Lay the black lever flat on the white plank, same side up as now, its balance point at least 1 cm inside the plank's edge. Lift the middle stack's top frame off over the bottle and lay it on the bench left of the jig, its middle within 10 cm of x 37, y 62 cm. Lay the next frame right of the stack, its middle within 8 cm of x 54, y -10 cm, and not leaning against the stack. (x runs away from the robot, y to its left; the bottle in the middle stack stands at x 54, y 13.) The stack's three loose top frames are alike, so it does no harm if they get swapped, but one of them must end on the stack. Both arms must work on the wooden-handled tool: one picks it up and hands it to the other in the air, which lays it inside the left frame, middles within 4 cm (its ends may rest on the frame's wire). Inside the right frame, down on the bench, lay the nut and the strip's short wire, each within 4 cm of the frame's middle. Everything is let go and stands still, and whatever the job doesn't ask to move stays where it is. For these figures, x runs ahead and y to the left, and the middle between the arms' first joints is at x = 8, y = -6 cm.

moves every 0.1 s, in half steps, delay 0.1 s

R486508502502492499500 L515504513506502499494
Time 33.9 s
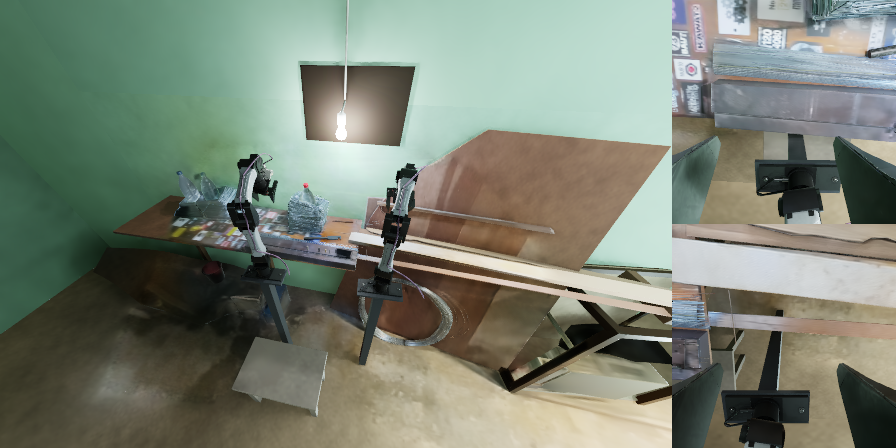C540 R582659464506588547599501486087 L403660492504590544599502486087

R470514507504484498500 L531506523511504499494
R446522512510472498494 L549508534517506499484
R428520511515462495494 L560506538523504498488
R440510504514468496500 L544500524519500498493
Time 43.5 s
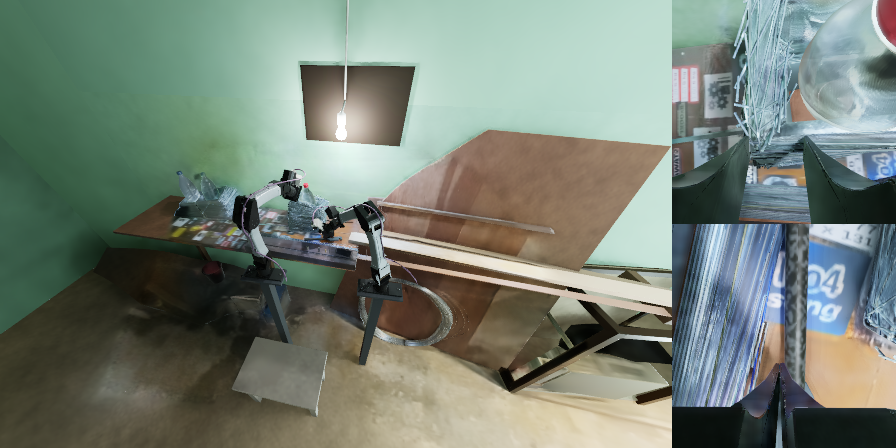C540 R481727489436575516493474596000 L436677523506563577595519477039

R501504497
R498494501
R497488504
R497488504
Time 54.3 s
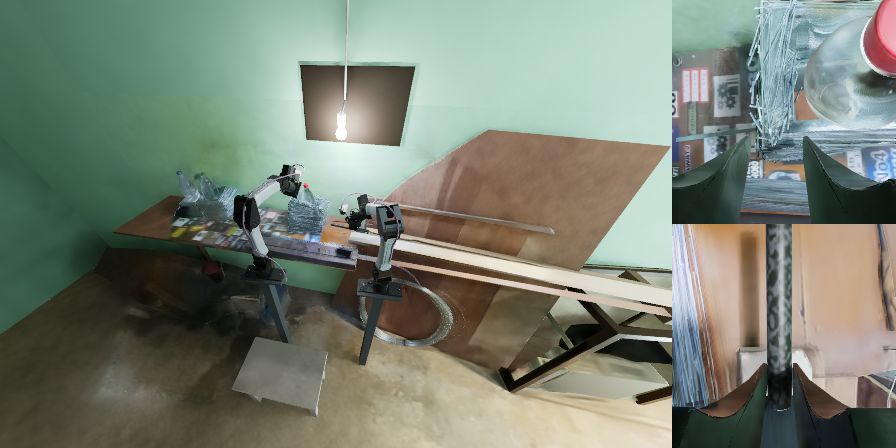C540 R527709493441572536528477593019 L435670523505563577595520477039

R579530470496492500490
R578528468496492502490
R573528468497490504490
R570528470495490504490
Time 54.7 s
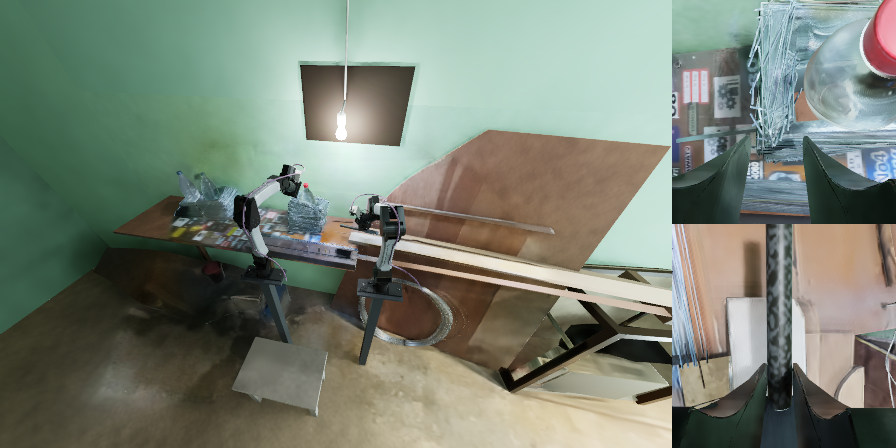C540 R540710492442573536529477593019 L435670524505563577595520477039

R559526470495490504490
R548524475496490506490
R538522482498490505490
R526522486498490505490
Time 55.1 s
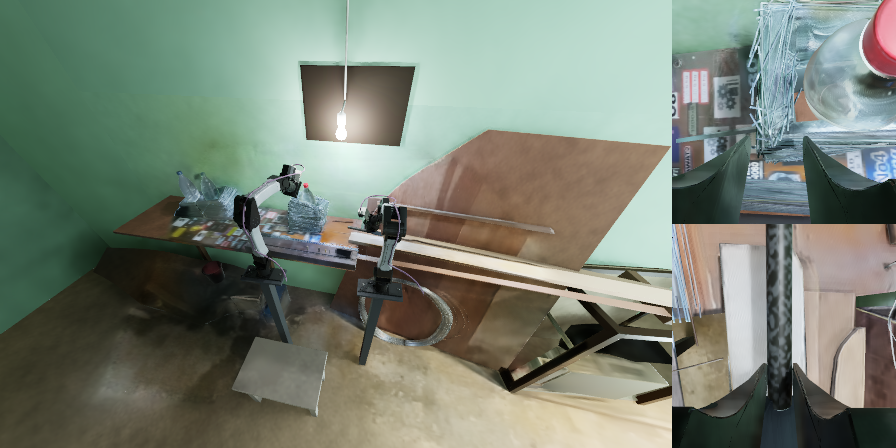C540 R551711489442573535528477593019 L435670524505563577595520477039

R521520488496492506490
R517520490494494507490
R516520492495494509490
R514520496495496509490
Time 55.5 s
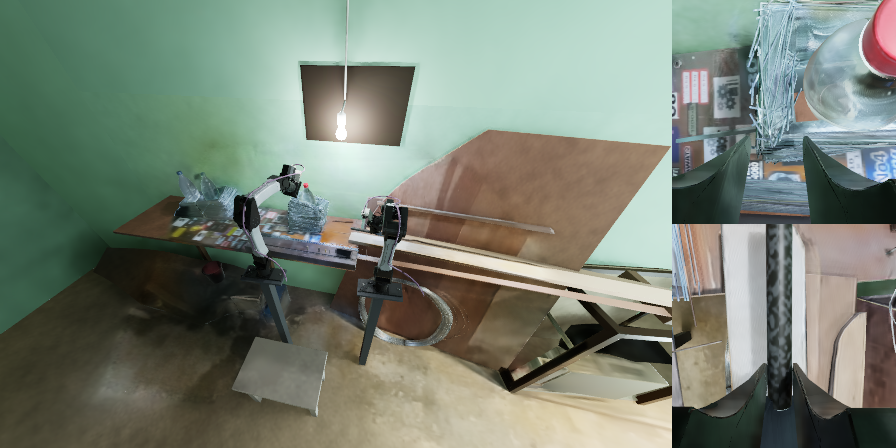C540 R555711487442573535527476593019 L435670524506563577595520477039

R514520496495496509490
R513522494493496508490
R511522495493496508490
R506522495493496508490
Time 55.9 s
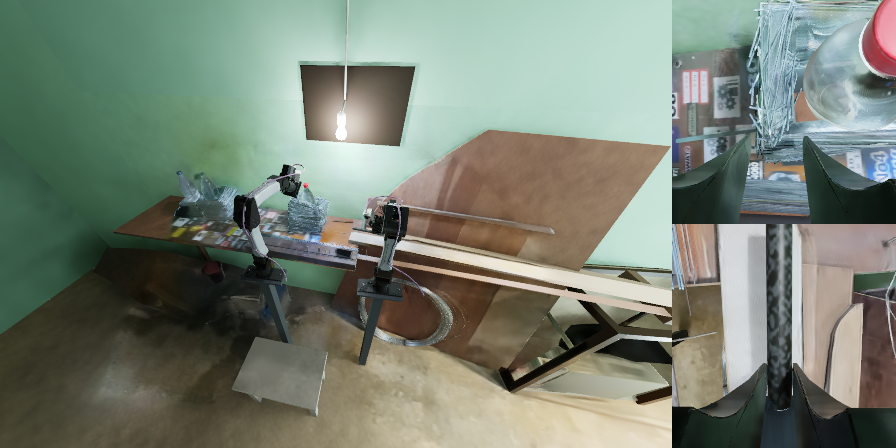C540 R558711487442573536526475593019 L435670524506563577595520477039

R501520493493496510490
R497520495493496510490
R496520495492498511490
R495520494492498511490
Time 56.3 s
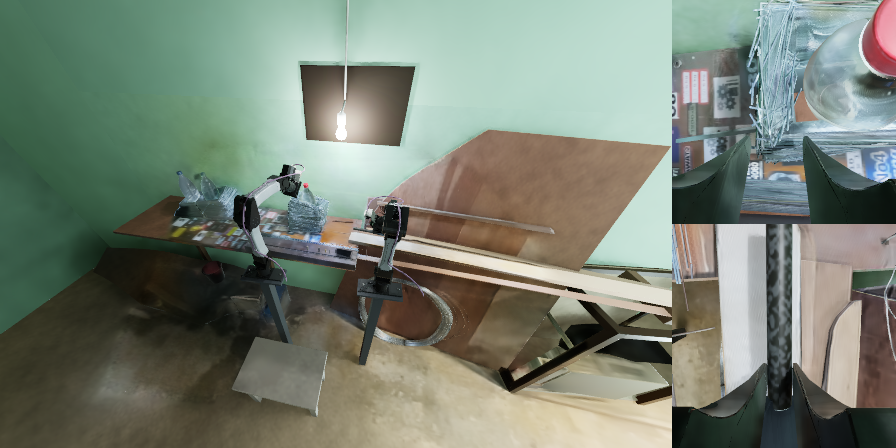C540 R559711487442573536525475593019 L435670524506563577595520477039

R497520493491498509490
R497518493493498508490
R498508496
R498502501
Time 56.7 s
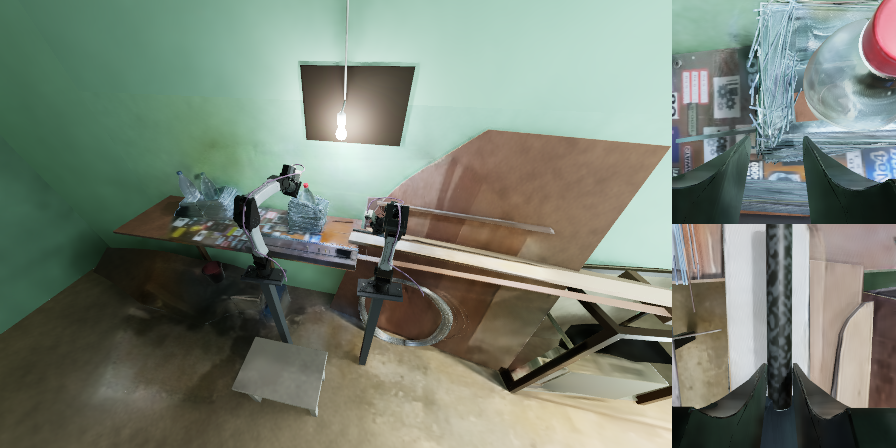C540 R559714487439572533525479594019 L435670524506563577595520477039

hold
hold
hold
hold
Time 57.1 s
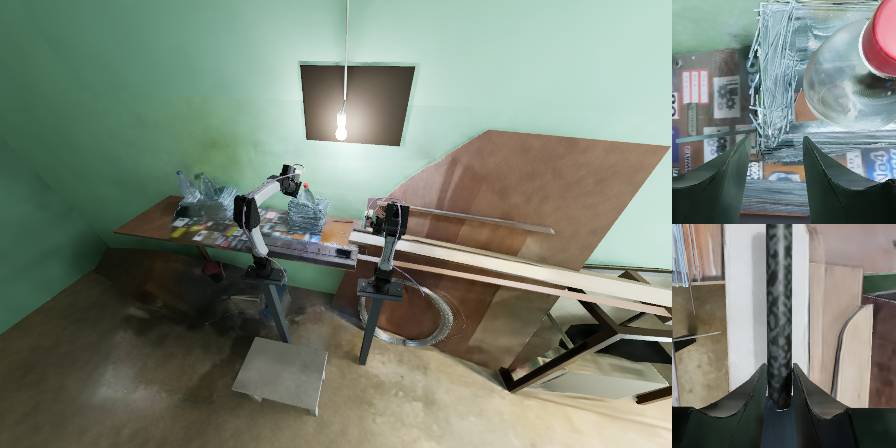C540 R558714487438572532525479594019 L435670524506563577595520477039

R502518499 L499502516
R505536502501502497490 L499502531
R504546500 L501506544
R500558487495502498490 L498522552
R496564473488502499490 L495540542493500503500
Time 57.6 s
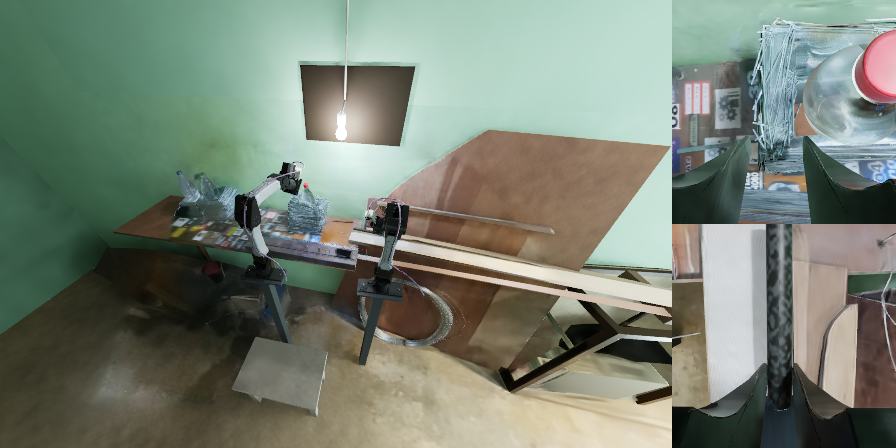C540 R559716491439571536525474593019 L436667527507560579595519477039

R497560475488502499490 L496544533493500503500
R497544475491502500490 L497544521493500503500
R498532477491502500490 L496548515493500503500
R496524478493502499490 L493552510491500504500
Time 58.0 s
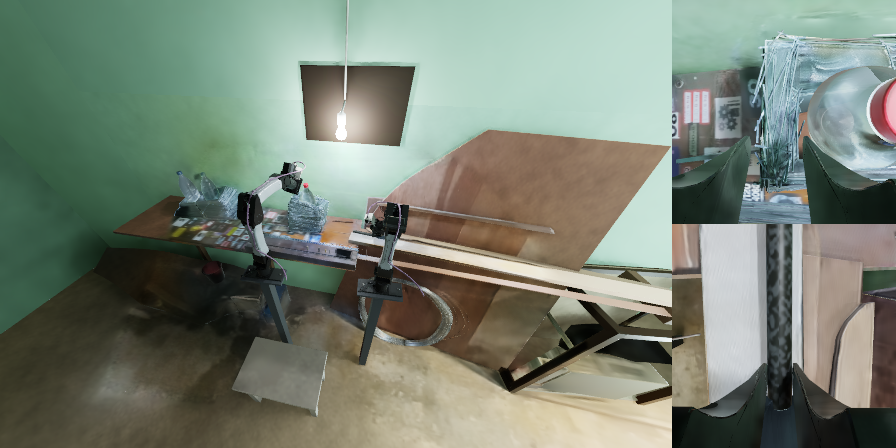C540 R559721490439571535525475594019 L437668532508559580595519477039

R497522479493502499490 L491560504489498505500
R497522479493502499490 L492562502487498506500
R496522478493502499490 L491560500486498504500
R496522478493502499524 L491554500487498506500
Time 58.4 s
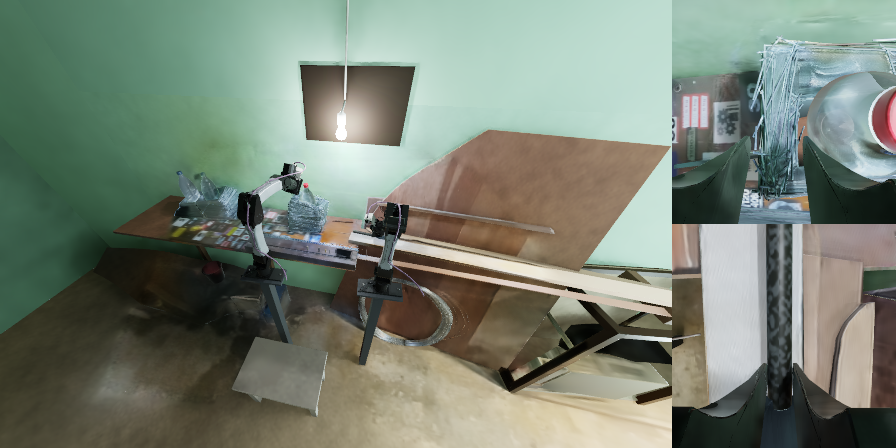C540 R559721490439571535525475593019 L437670533508559581595519477039

R496522478493502499524 L491554500487498506500
R498518481493502499520 L491550500489498505500
R501518479492502497500 L491550500489498505500
R504512485494502496500 L491550500487498506500
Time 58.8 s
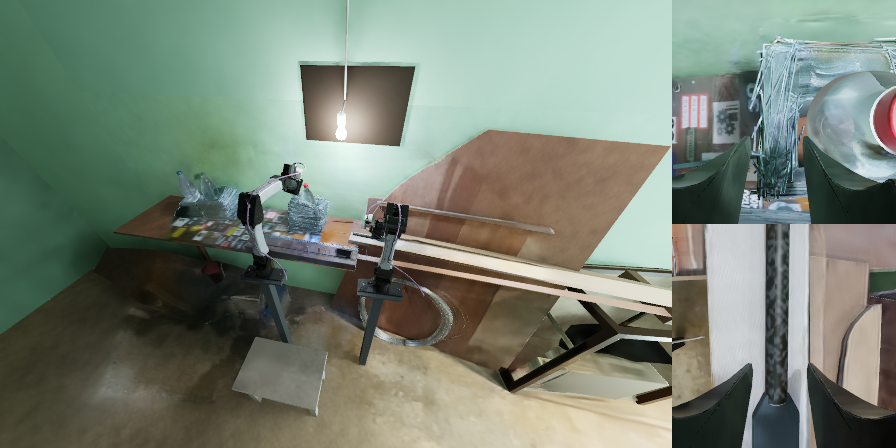C540 R559722489438570535525476594041 L437670533508559581595519477039

R505508491496502497500 L491546500487498506500
R506504495 L491540500489498505500
R505504496 L493530499493500503500
R504502498 L496516497
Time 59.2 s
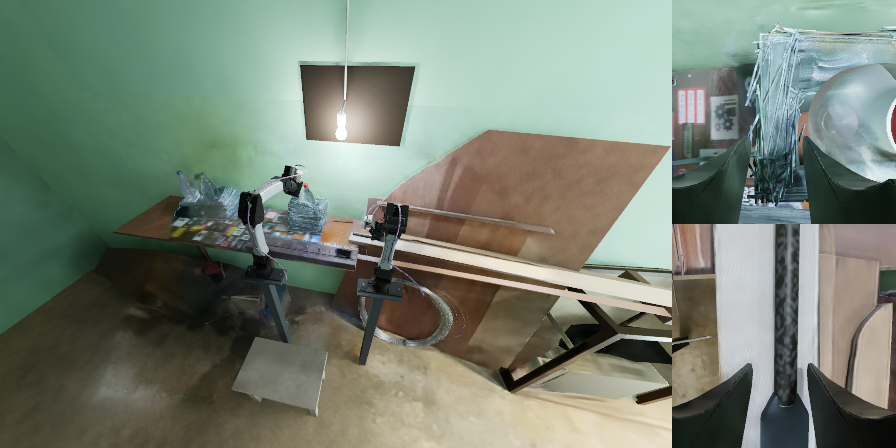C540 R559723488438571534525477594041 L436676533506562578595520476039

R504480498 L499504498
R502458499
R500428509
R502406528507500497500
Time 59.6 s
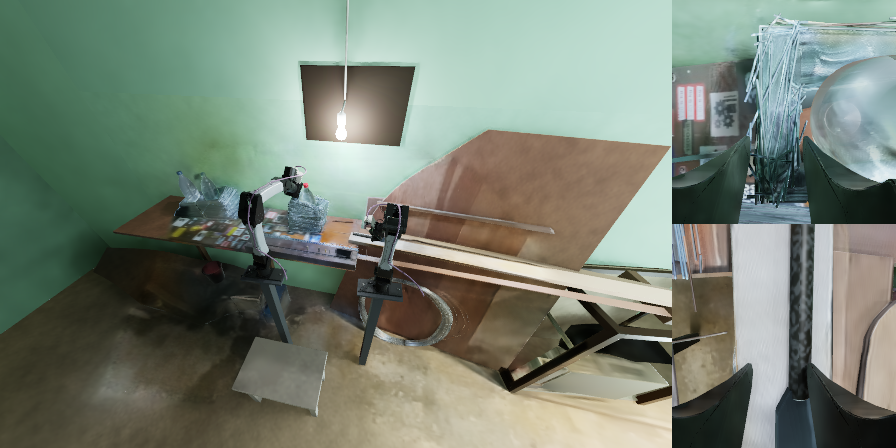C540 R558722484438573531526481595041 L436676533506563578595520476039

R503416534511500495500
R484444551514498491500
R459470563512496488500
R448480568509496487500
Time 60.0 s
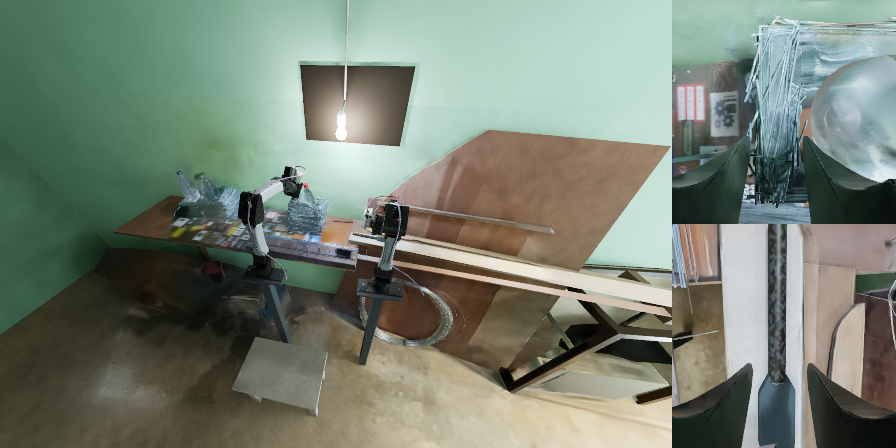C540 R557711489441573534525476594041 L436676533506563578595520476039

R448488573507498486494
R449500575504500485494
R448508577503500483500
R467508557501502488500
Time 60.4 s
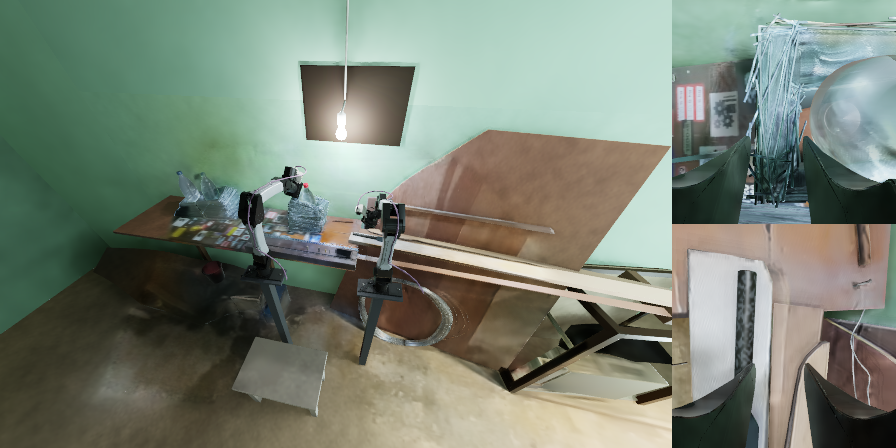C540 R547709499445575536518469593036 L436676533506563578595520476039

R468504559503502488500
R461502567505500487500
R443502582508498485500
R460504561506500489500
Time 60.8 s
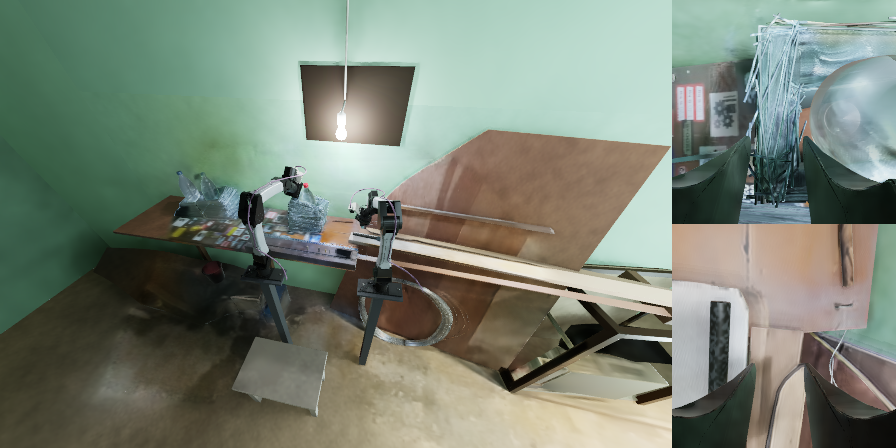C540 R540709507449578537515466593036 L436676533506563578595520476039

R464506559505500487494
R459504568507500486494
R442504580508496485500
R459508559506498489500
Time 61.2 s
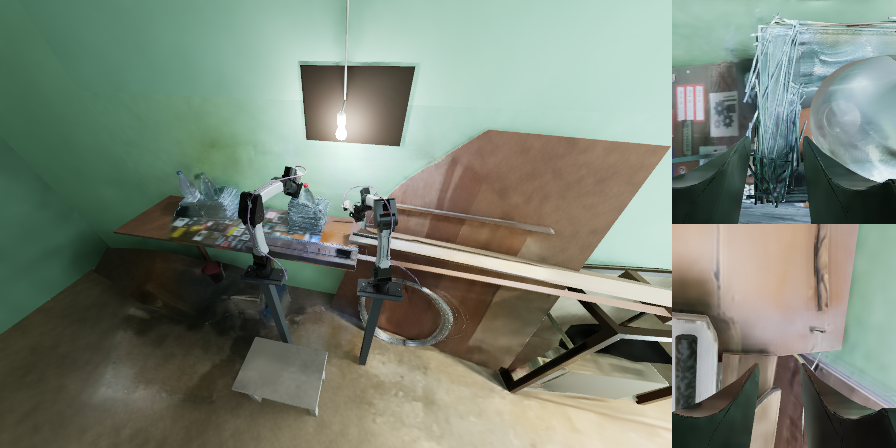C540 R533709515453580539511462592031 L436676533506563578595520476039

R469520556504500489500
R476526558505500491500
R473530561503500492500
R472530553503498492500
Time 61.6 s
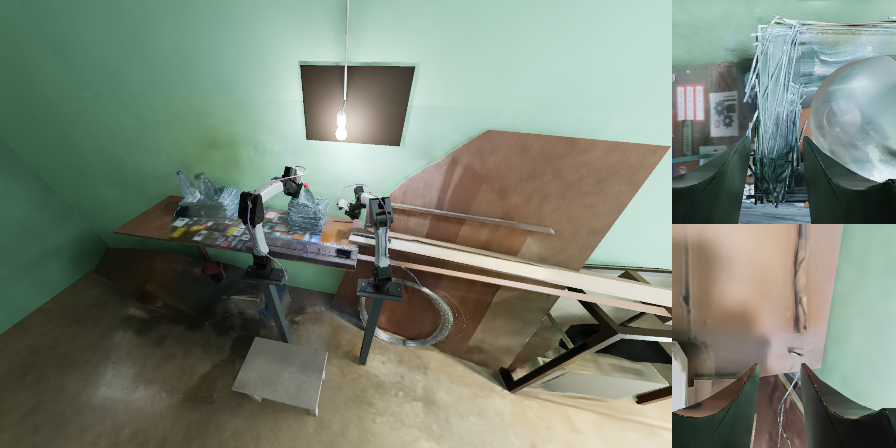C540 R527711523457581540508460591031 L436676533506563578595520476039

R475522547504500494500
R481520540
R486520535
R489522534
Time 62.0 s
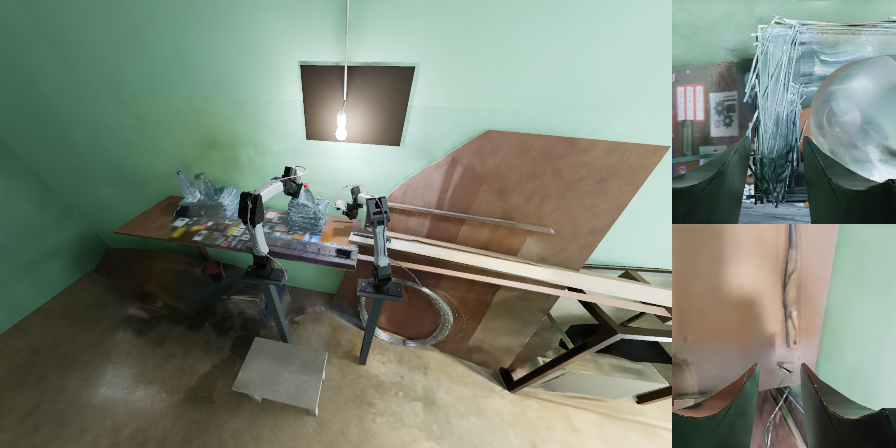C540 R525714528459582540507459591031 L436676533506563578595520476039

R488522530
R488522530
R488520530
R488518530
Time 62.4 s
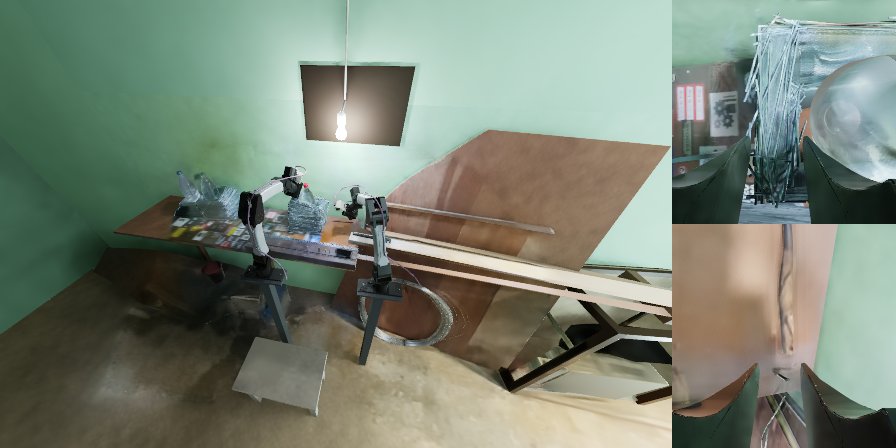C540 R525716530459582540507459591031 L436676533506563578595520476039

R488514526
R490510522
R490508520
R489508518
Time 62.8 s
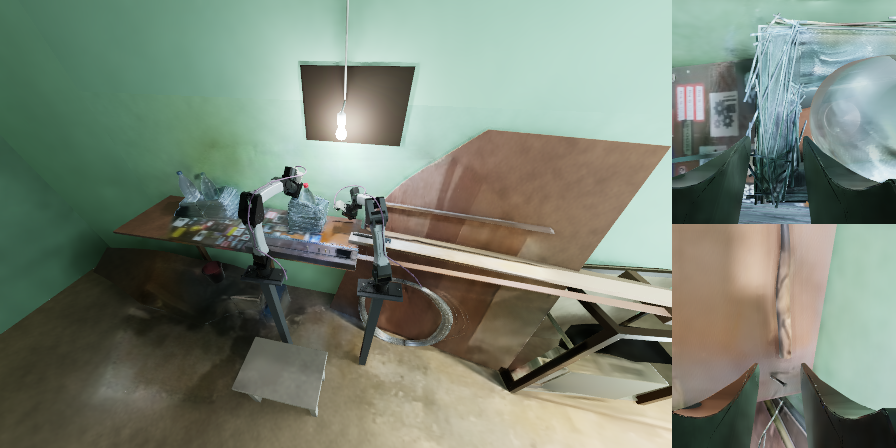C540 R525717531459582540507459591031 L436676533506563578595520476039

R491510518
R491510518
R492510511
R493506508
R495500504
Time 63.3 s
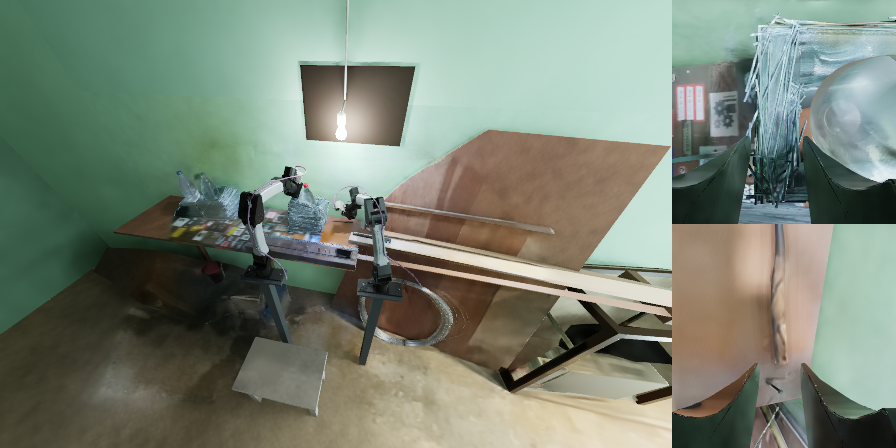C540 R524718533459582540506458591031 L436676533506563578595520476039

R497498504
hold
hold
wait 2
R502514504 L500500500500500500489
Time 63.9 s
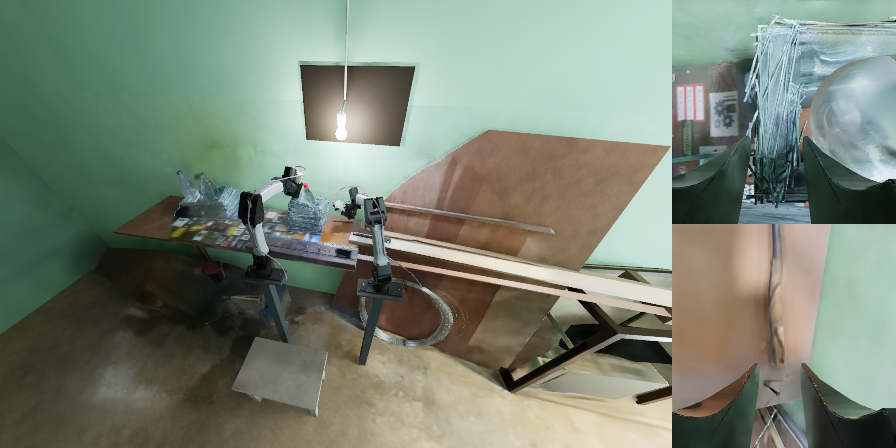C540 R523718533459582541506458591031 L436676533506563578595520476039

R505528506500498500500 L500500500500500500489
R508542507 L500500500500500500483
R511550504495496498500 L500500500500500500489
R512548501495496498500 L500500500500500500485
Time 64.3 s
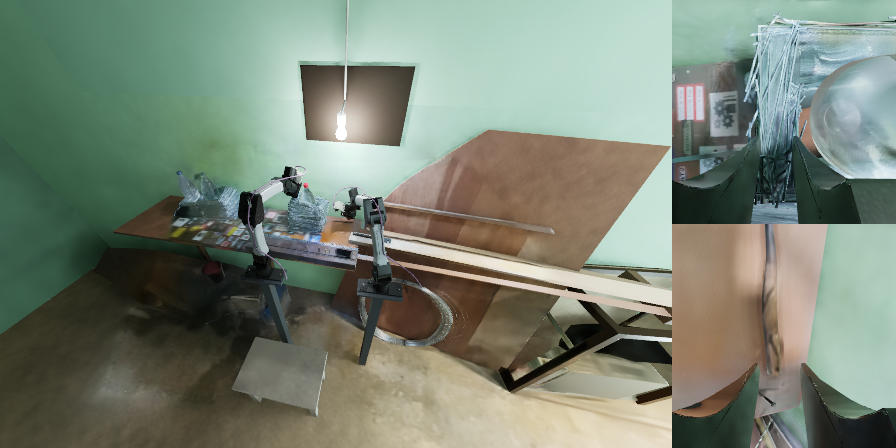C540 R523721535459581542507457590031 L436676533506563578595520476021

R511540504496494500500 L500500500500500500490
R510526507 L500502500500500500495
R508518507 L500504500
R509514509 L506506499
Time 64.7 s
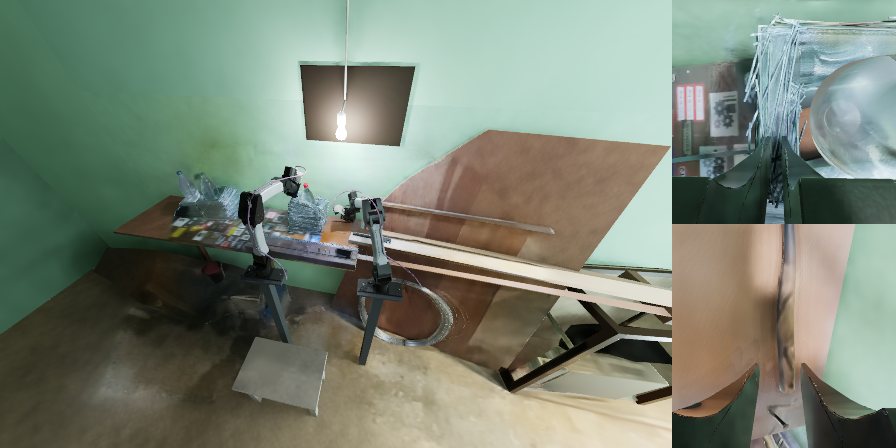C540 R523729536460583539505459591031 L436676533506563578595520476007

R509512509 L510506498
R509512509 L514508496
R508510507 L518508496
R508508507 L516508497
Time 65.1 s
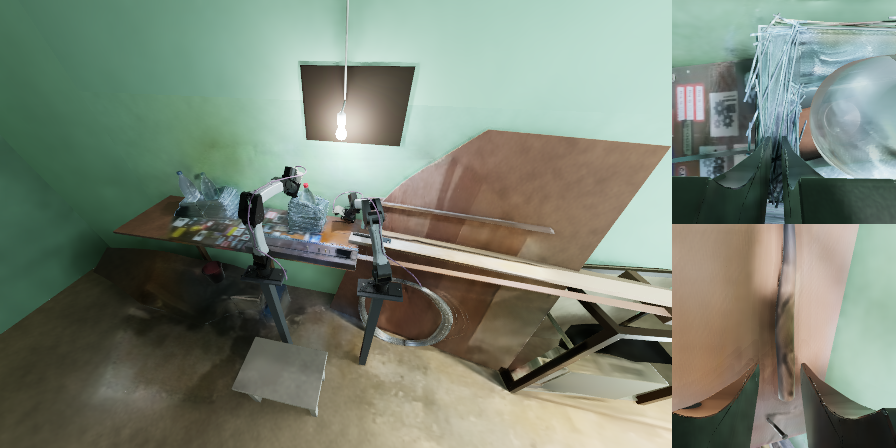C540 R523731537460583539505459591031 L436676533506563578595520476007

R507508506 L514508498
R506506504 L510508498
R507506501 L508510498
R507506501 L508508498
